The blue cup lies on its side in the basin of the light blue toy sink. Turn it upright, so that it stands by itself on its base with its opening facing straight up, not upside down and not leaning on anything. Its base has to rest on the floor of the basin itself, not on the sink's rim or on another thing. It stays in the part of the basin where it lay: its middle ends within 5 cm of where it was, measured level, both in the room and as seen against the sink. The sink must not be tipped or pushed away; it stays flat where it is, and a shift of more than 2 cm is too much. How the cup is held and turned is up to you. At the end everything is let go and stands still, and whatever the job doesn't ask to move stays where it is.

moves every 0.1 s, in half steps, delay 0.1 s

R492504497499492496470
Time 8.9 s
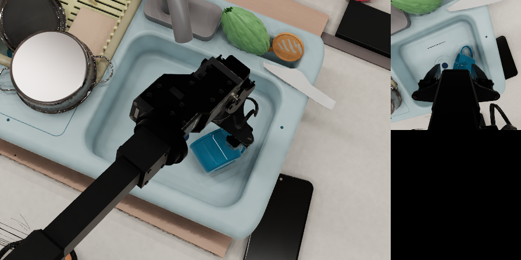C573 R509657300502599511428494569056

R483502491498484490470
R475506488492474485482
R471506490490468482500
R469504493489466482500
R471504494487466482500
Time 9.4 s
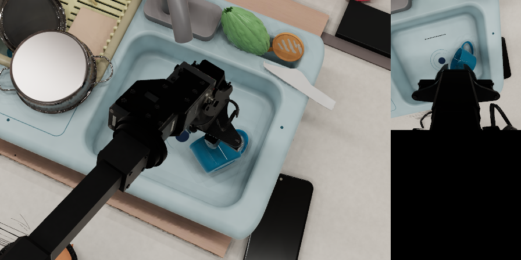C573 R505660298510599504418505557026

R474502498487466482500
R474506500483468481500
R477504503480470483500
R477506505478470487500
R481506505473474488500
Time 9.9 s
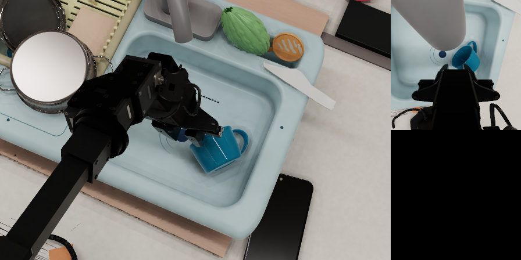C573 R501661298526596495408526530026

R483508506471476490500
R487508508469476491500
R489504508469476493500
R490504511468476497500
R493504509468478497500
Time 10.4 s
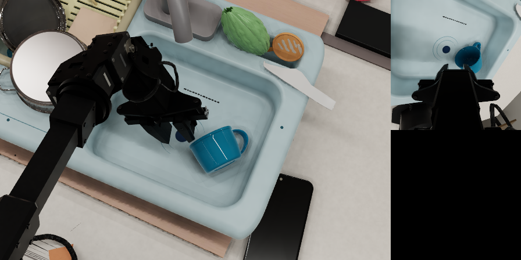C573 R498663299536590476407537502026

R495504509466480499500
R495504507465480501500
R495502507467482503500
R497502506467482505500
R499500506467482507500
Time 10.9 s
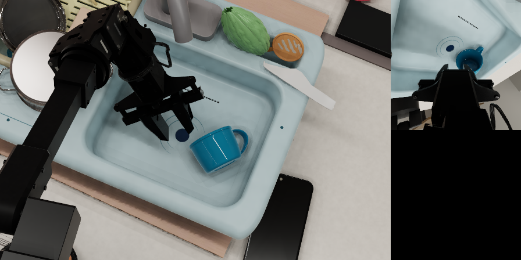C573 R498664302540580456409532476026

R499500504467484507500
R497500504468484509500
R498500502468484511500
R500498500472486512500
R500498500476488511500
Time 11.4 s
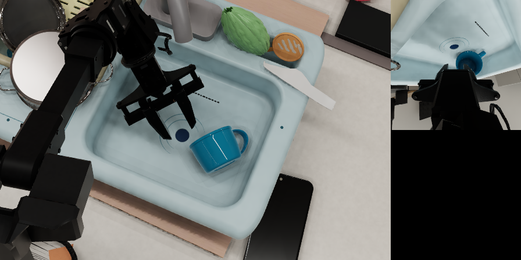C573 R498665303540569440411513456026

R503502496487494504500
R503504492
R505504491
R506506487
R506506489
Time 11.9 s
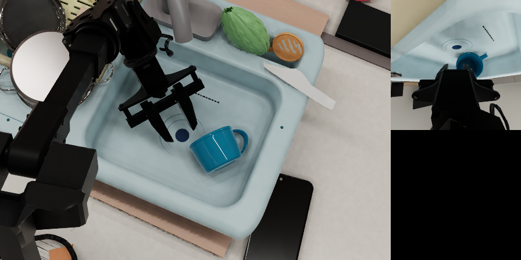C573 R499667302541565436413506451026

R503500494
R503496496
R502496498
R503496496
R500494498
R500496498
R503496496
R503496496
R500496498
R500496498
R502496498
R503494496
R500496498
R500496498
R503496496
R502496498
R500496498
R500496498
R500496498
R500496498
R500496498
R503496496
R503496496
R500496498
R500496498
R509494491500502498500
R516492488503504494500
R515500484503504496500
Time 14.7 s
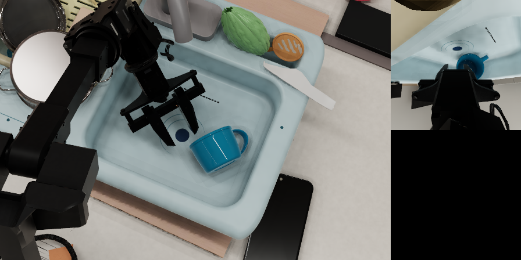C573 R500668301541564436413506450026

R513506482
R510506485
R508504487
R508504489
R508506487
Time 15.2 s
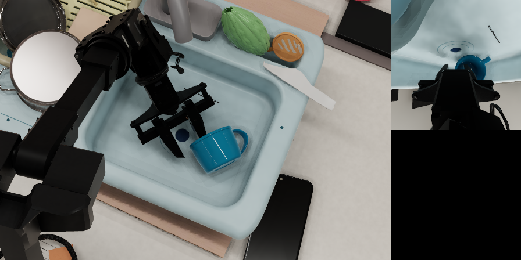C573 R502670298541564435413506451026

R508504487
R508502489
R505498495502502498474
R501496496502502498474
R501496496502500498487
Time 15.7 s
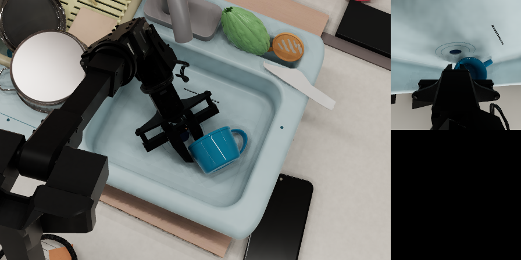C573 R503672296541564435413506451011

R501496496500500498491
R500496498502500498491
R500496498502500498491
R500496498
R502496498
R501496496
R500496498
R500496498
R500496498
R501496496
R500496498
R500496500
R500496498
R500496498
R500496498
R500496498
R498496498
R500496498
R500496498
R500496498
R500496498
R500496498
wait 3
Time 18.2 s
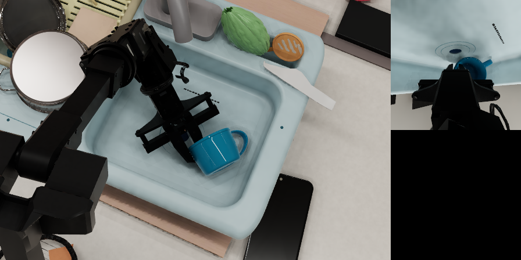C573 R503672296541564435413507451009

hold
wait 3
R498492500508500501491
R494484501514498500491
R490482502526496502491
R485484504536496505491
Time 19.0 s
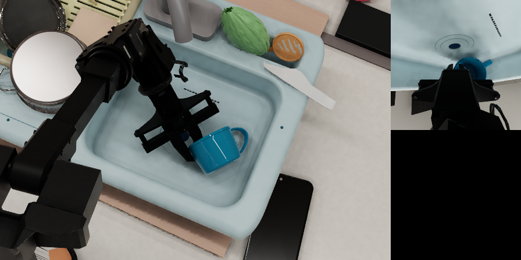C573 R503670296543568441414511451009

R485482504537496508491
R487484506537496508491
R487488504537496510491
R490490502536498514491
R494490501534500515491
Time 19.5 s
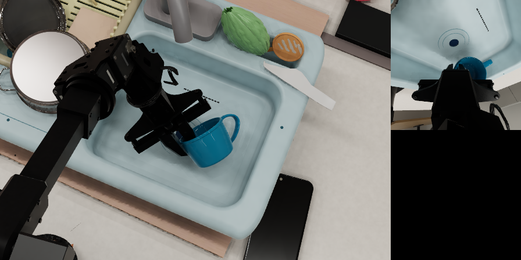C573 R501666297541586469415523453009

R496492501534500515491
R498494502534500517491
R498494502534500517491
R502498500532504519491
R504498501532504519491
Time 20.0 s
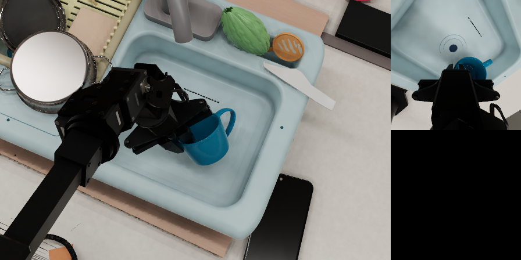C573 R500665298527596498412524459009

R506498501532506519491
R506498499531506521491
R510500500531508521491
R512502500531510521491
R512504498529510523491
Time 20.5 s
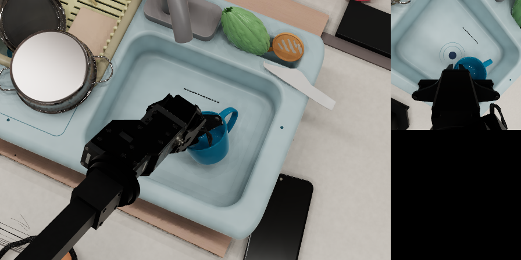C573 R501665298509596525407517468009

R514504498529512521491
R518504499527514520491
R516506498527514522491
R517508496523512520491
R513512494517512519491
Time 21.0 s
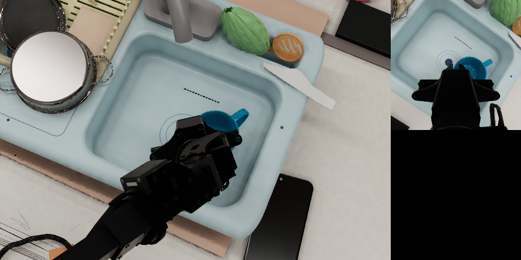C573 R504665298497586550402508480009

R510514498510508514491
R502518498503502507491
R498520502
R498514502
R500508502
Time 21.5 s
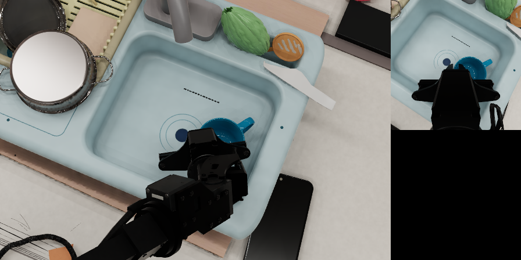C573 R505668297493583556401502484009

hold
hold
hold
hold
hold
hold
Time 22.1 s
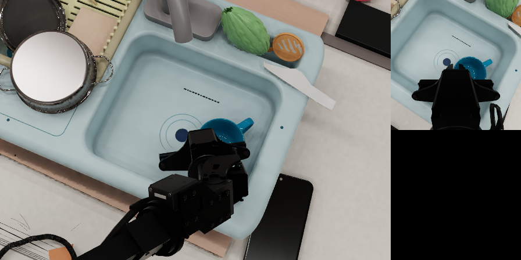C573 R505669298492583556401501484009

hold
hold
R500500500498500500517
R498498500500500500517
R498492498500498500513
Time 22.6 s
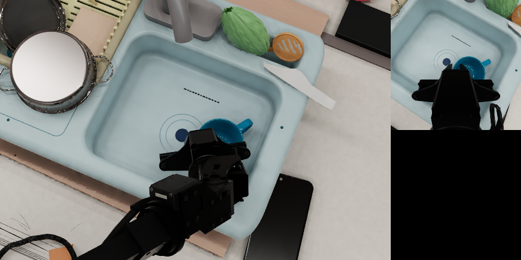C573 R505669298492583556401501484018

R501488494
R502468486500500500531
R501452480500500502531
R507438483501500496518
R506438485
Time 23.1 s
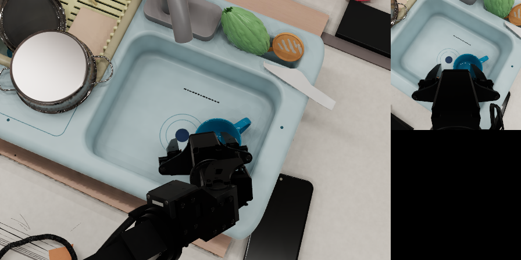C573 R505664295490583555401498485054

R502444488
R501448490
R501466494
R503486496
R499496496
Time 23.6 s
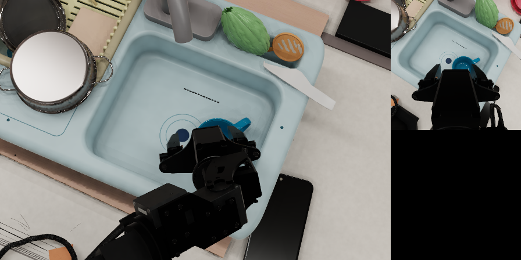C573 R506653293491582556401500485055

R499496496
R499496496
R498496498
R498496498
R498496498
R498496498
R498496498
R498496498
R498496498
R498496498
R498496498
R498496498
hold
R498496498
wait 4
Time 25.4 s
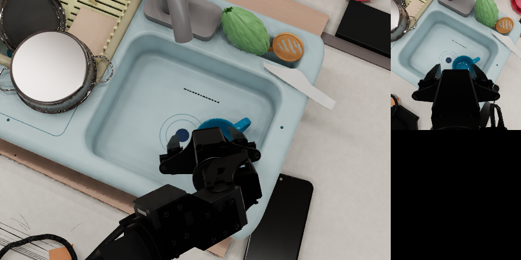C573 R506653293491582556401500485055

hold
hold
hold
hold
hold
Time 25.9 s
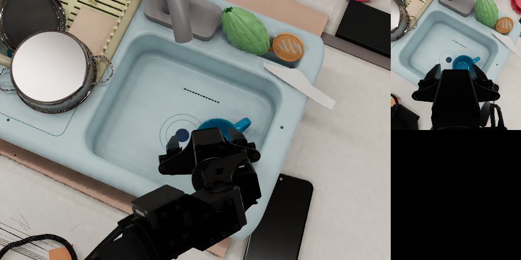C573 R506653293492583556401500485055

hold
hold
hold
hold
hold
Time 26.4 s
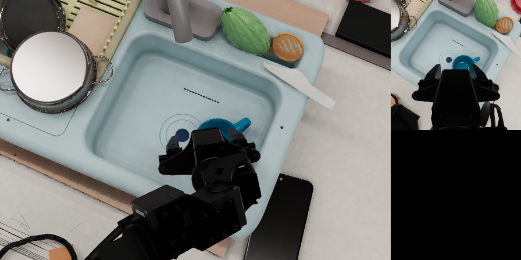C573 R506653293492583556401500485055

hold
hold
hold
hold
hold
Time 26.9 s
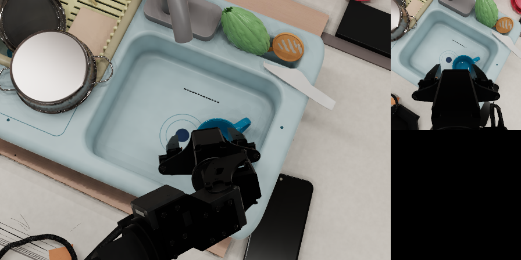C573 R506653293492583556401500485055

done
